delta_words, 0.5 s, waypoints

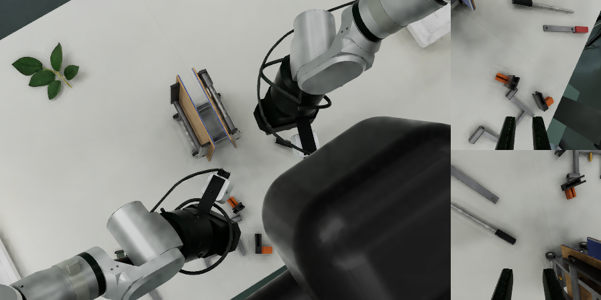R 102 1056 216, -16 95 -28, -93 -24 -28, 30. L -3 1061 22, 48 86 14, 82 -39 -41, 17. Camera 1167, 0 99 16, 100 0 0

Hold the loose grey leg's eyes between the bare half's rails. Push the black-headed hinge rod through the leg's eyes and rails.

R right 6 down 22 near 6 tipaway 6 ccw 31 tipright 8 open 1 L right 25 down 19 near 24 tipnear 19 ccw 22 tipleft 13 close 1
